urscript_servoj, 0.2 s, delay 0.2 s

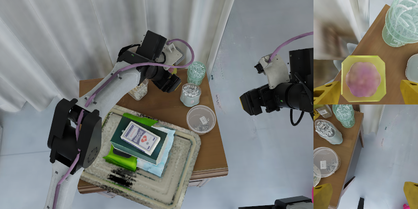R joints 4 73 68 -54 -8 -13, 312 -265 210, 50 17 -85, 33 -94 0, 87. L joints -32 136 114 -37 12 17, 473 -27 66, 32 -44 -84, -79 -61 2, 73. Camera 16 26 847, 41 -1 -91, -7 -100 -2
servoj([0.0760, 1.2795, 1.1931, -0.9470, -0.1363, -0.2312]) # right
rq_move(21) # right
servoj([-0.5624, 2.3818, 1.9917, -0.6482, 0.2009, 0.2945]) # left
rq_move(59) # left

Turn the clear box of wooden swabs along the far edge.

rq_move(23) # right
servoj([-0.6243, 2.0819, 1.7361, -0.5511, -0.0562, -0.0820]) # left
rq_move(55) # left
